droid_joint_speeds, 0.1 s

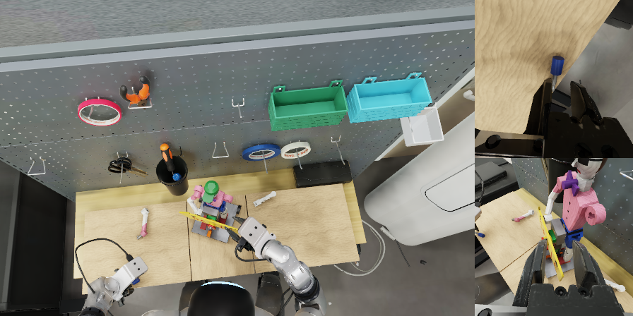R joints -27 -19 8 -49 36 80 15, 255 12 298, 50 76 -42, 83 -56 -2, 29. L joints 31 68 -3 -1 -4 14 -43, 83 313 66, 9 -15 -99, -82 -57 1, 24. Camera 75 -10 1257, 36 2 -93, 8 -100 1

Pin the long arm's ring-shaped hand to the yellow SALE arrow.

[0.00, 0.00, 0.00, 0.00, 0.00, 0.00, 0.00, 0.65, -0.16, -0.10, -0.14, 0.19, 0.10, -0.12, 0.02, 0.70]
